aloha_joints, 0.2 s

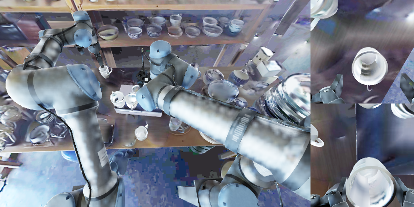R joints -47 -97 -105 -68 91 -41, 470 -45 175, 0 0 -100, 99 -12 0, 68. L joints -78 -137 -52 -81 90 -104, 811 334 128, 0 0 -100, 90 43 0, 82. Camera 69 -3 763, 53 -4 -85, -4 -100 2
[-1.360, -2.394, -0.902, -1.419, 1.574, -1.820, 0.93, -0.825, -1.697, -1.828, -1.184, 1.581, -0.716, 0.77]

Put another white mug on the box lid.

[-1.360, -2.402, -0.924, -1.387, 1.574, -1.821, 0.94, -0.825, -1.707, -1.842, -1.161, 1.581, -0.716, 0.31]
